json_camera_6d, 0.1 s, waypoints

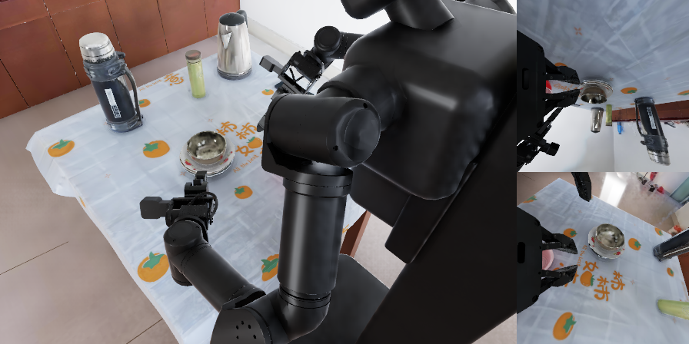R 12 -142 1194, -52 65 55, 43 -37 83, 30. L -158 24 1040, -3 -31 95, -2 -95 -31, 13. Camera 909, 0 -67 -75
{"right": {"position": [0.012, -0.142, 1.194], "rotation": [-0.743, -0.664, 0.091, 0.428, -0.365, 0.827], "gripper": 0.030}, "left": {"position": [-0.158, 0.024, 1.040], "rotation": [-1.000, 0.024, -0.019, -0.017, -0.950, -0.313], "gripper": 0.013}}

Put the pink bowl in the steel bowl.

{"right": {"position": [0.037, -0.137, 1.199], "rotation": [-0.736, -0.671, 0.087, 0.440, -0.377, 0.815], "gripper": 0.030}, "left": {"position": [-0.157, 0.023, 1.040], "rotation": [-1.000, 0.019, -0.014, -0.014, -0.949, -0.314], "gripper": 0.013}}
